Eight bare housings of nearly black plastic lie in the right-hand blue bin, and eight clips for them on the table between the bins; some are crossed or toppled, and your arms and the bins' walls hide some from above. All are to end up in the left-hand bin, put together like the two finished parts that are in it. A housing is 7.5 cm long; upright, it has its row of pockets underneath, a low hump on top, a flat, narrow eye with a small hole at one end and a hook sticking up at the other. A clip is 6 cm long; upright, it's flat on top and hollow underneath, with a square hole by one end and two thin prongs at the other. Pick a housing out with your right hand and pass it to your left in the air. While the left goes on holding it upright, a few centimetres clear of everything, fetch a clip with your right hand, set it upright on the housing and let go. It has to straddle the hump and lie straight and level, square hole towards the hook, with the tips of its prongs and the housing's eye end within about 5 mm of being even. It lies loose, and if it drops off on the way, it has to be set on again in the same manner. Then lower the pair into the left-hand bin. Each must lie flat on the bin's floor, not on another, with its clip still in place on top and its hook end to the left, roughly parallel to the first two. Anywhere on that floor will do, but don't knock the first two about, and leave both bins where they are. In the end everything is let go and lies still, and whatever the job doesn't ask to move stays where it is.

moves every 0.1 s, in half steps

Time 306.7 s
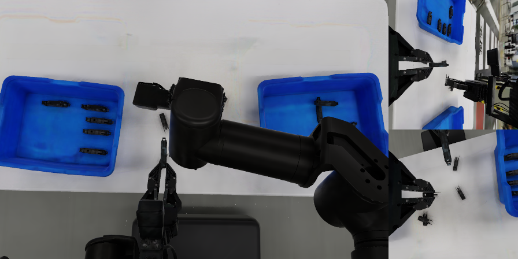C581 R502697282500600499522501598013e559614242 L482684254501562579600500499013e398643183

R494480497502524502490
R496466503504532501490e486420528
R492456501504542501490e481426524 Le506508471
R490450499502550500490e482440518 Le508510467
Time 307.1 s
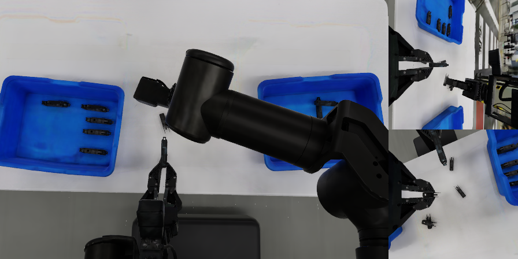C581 R502696281500600500536500593013e557606245 L482684254501562579600500499013e398644181

R486446498502556502490e485462510 L498502498
R486444498502560502490e493478505
R486444498500560502490e507482505
R490444499500562500490 Le508508471
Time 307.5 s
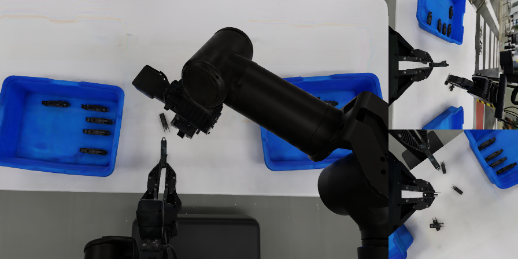C581 R498689279498600501560501580013e557602246 L482684254501561579600500499013e399644179

R500448502500562498490 Le510508467
R506456501498560498490e546478504 L498502498
R508462497499554496490e548480502
R507472495501542496490 L511500510
